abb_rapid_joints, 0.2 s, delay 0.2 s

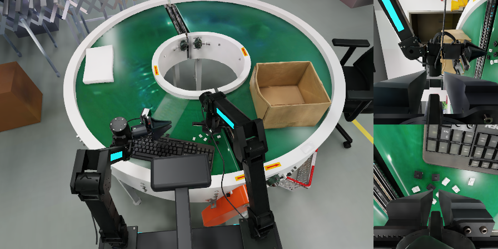R joints 18 127 103 -63 1 24, 419 -129 58, 3 1 -100, 13 99 1, 9. L joints -5 105 47 61 72 -95, 371 53 223, 22 -98 1, 0 -1 -100, 25. Camera -143 -8 961, 57 -1 -82, -6 -100 -3
T_ROB_R: MoveAbsJ [18.0,127.2,103.4,-63.4,0.7,24.1], vmax, fine, tool0;
T_ROB_R: g_MoveTo 9.1;
T_ROB_L: MoveAbsJ [-4.7,104.6,47.0,61.5,72.3,-94.6], vmax, fine, tool0;
T_ROB_L: g_MoveTo 24.9;

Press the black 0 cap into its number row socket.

T_ROB_R: MoveAbsJ [17.9,128.2,103.8,-64.3,0.9,24.3], vmax, fine, tool0;
T_ROB_R: g_MoveTo 8.2;
T_ROB_L: MoveAbsJ [-4.8,105.2,47.1,61.4,72.6,-94.5], vmax, fine, tool0;
T_ROB_L: g_MoveTo 24.3;
